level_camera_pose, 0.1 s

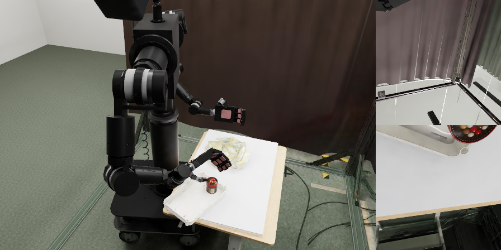R 127 1123 1139, 10 87 49, 97 -20 16, 88, tips -31 89 162, 5 182 204, 0 206 180, 1 226 150. L 268 937 1544, 41 -90 -15, -52 -37 77, 88, tips -28 -96 159, 0 -189 194, -4 -211 167, -4 -230 138. Base. Camera 1244, 0 56 83, 100 0 0
R532781535510587549597480516088t500500500i500500500m500500500r500500500 L567734636541410485448463577088t500500500i500500500m500500500r500500500 B500500500

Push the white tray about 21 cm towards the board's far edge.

R532778534510587549597480516088i501500500m501501500 Lt500500499r501500500
